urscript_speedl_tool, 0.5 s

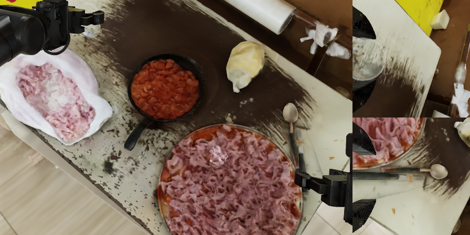R 338 850 191, -7 89 46, 100 7 1, 75. L -252 807 637, 13 70 70, 98 -1 -18, 69. Camera 913, 0 93 37, 100 0 0

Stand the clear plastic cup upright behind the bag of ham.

speedl(in_tool([0.002, -0.003, 0.001, 0.01, 0.00, 0.00]), a=5) # right
rq_move(72) # right
speedl(in_tool([-0.032, -0.010, 0.042, 0.02, 0.00, -0.01]), a=5) # left
rq_move(42) # left
